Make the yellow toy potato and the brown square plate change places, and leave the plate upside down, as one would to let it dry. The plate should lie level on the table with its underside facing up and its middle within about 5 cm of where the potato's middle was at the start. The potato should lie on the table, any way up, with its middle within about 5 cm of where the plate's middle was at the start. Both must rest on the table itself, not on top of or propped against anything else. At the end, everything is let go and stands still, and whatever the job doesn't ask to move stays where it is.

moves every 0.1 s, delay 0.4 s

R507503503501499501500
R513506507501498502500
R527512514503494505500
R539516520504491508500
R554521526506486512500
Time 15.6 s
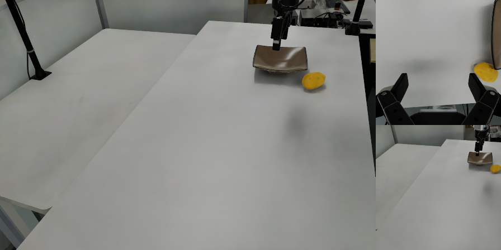C539 R562608478499600497546503589090e672527432

R565523528507482516500
R571525526506478520500
R574526524506477522500
R574526522505476524500
R572526521504476524500
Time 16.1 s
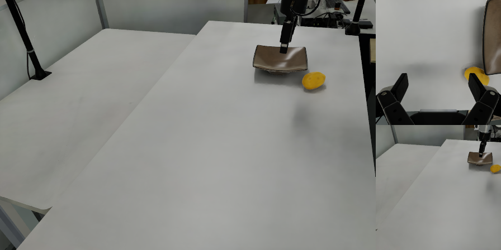C539 R568613483495600500539502592090e677525430

R567531519503476523500
R560534517502477523500
R547537512502481519500
R535538510501485516500
R521532506501491511500
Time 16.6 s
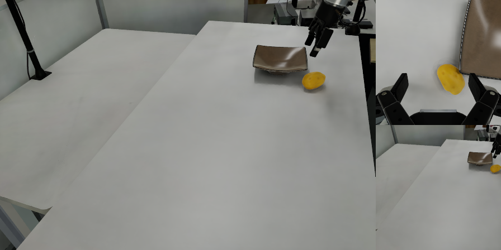C539 R593624497472596502512502599090e698525423

R511527504502495507500
R504518504502497504500
R501513503502498502500
R499508504
R498504504
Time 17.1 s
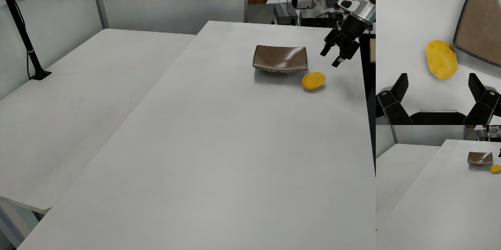C539 R613639504453588493490502599090e711527427

R497502504
R497501504
R497500504
R498500504
R498501503
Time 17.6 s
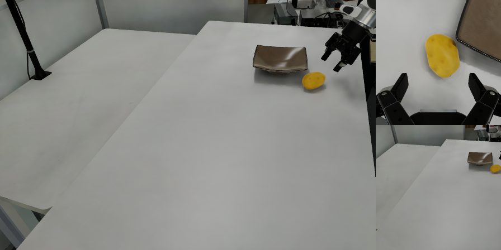C539 R615644504452587492487501599090e710527429

R499501502
hold
hold
hold
hold
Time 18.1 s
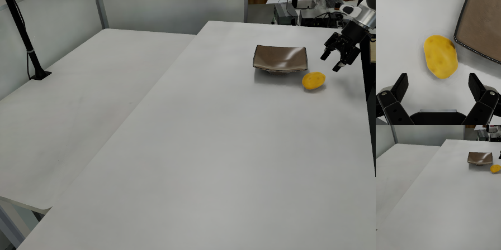C539 R615644504451587493487500599090e710527430

hold
R498505501
R496511502
R491522503
R487531503
R485534503
R485533503
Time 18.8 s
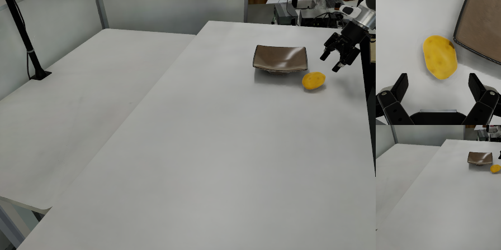C539 R615644505450587494487500599090e710527430

R487526504
R488520505
R491512506
R494507506
R496503505
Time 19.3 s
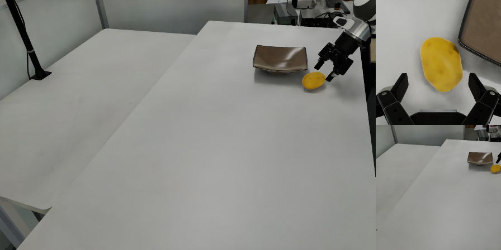C539 R610654504449586493488501599090e701526438

R497500504
R497499503
R497498502
R497498502
R498499501
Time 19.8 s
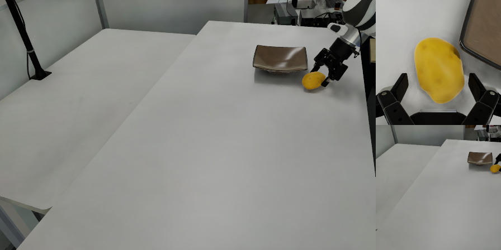C539 R608659504451587494487500599090e693526440

hold
hold
hold
hold
hold
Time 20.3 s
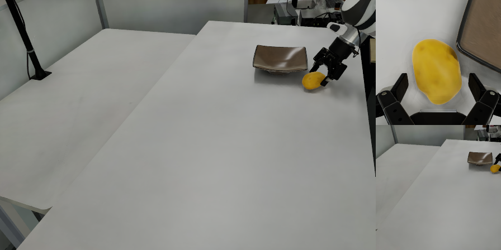C539 R607659505451587494487500599090e692526440

hold
R500500499499500500460
R500500499499500500460
R500499499499500500460
R500499500500500500460
R501500499500500500460
R501500499500500500460
R501500499500500500460
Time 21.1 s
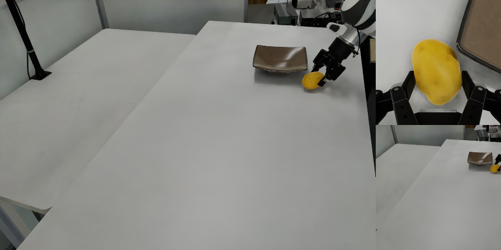C539 R607659505451587494487500599067e692526440

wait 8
R506494496
R510487493
R518472490
R522457488
R524439499500509503490
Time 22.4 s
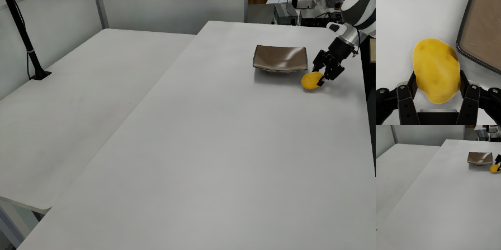C539 R607659505451587494487500599061e693526440

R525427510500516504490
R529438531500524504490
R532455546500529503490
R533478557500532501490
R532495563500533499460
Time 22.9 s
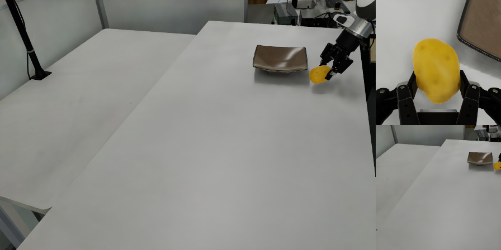C539 R613652504453588494488501599061e702526435

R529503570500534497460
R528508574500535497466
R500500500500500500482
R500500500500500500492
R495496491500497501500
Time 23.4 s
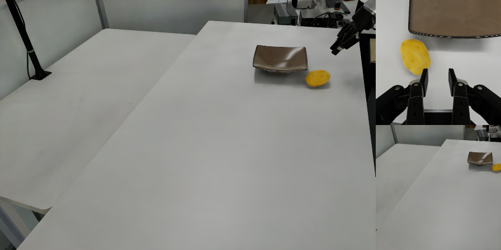C539 R626635522450585513525501597026e712527423

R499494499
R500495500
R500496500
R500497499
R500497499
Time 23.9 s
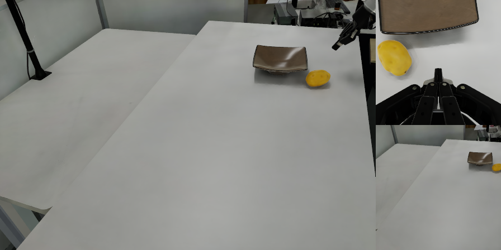C539 R630637528453586518537501593000e707526426

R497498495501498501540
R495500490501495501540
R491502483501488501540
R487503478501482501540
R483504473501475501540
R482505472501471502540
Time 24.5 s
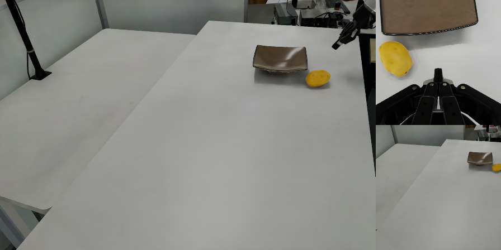C539 R629636528452586518537501593008e708526425

R481506472501468502536
R481507474501466502522
R480509478501469502509
R480511482501472502500
R482513487501480501500
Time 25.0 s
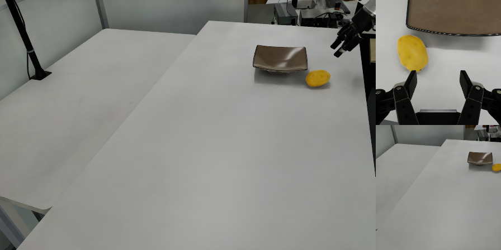C539 R625638519449586507514501599074e712527426

R484514492501487500500
R487512497501493500500
R489509501501496500500
R492506504
R494504506
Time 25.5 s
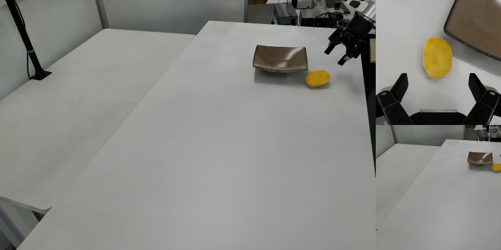C539 R620641510447584490481500598090e713528431

R495503507
R495502508
R495502507
R495502507
R496503506
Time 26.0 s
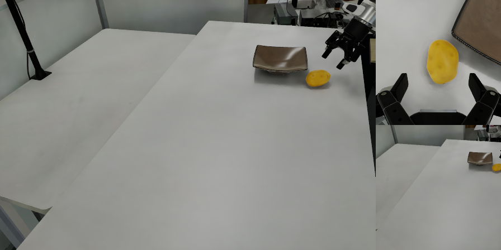C539 R618643508448584487477500597090e711528433

R498502504
R499501502
hold
hold
hold
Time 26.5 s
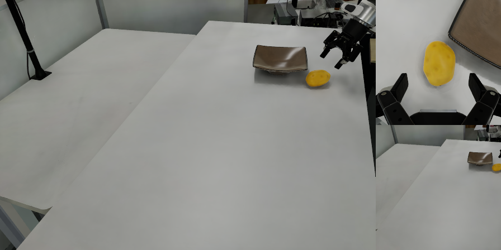C539 R617644509447584488476499597090e710527434

hold
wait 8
R501501499
R501501498
R502501498
R502501499
